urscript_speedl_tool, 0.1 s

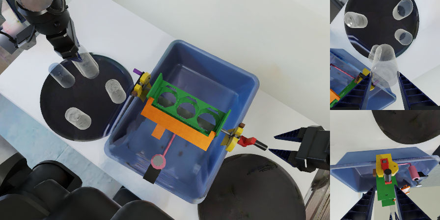R 310 665 89, -46 86 20, -51 -7 -86, 39. L -259 634 359, 0 100 -1, -26 1 96, 52. Camera 935, 0 96 27, 100 0 0

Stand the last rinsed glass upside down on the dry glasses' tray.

speedl(in_tool([0.000, 0.000, 0.000, 0.00, 0.00, 0.00]), a=5) # right
rq_move(157) # right
speedl(in_tool([-0.005, 0.006, 0.030, -0.01, 0.00, 0.03]), a=5) # left
rq_move(227) # left
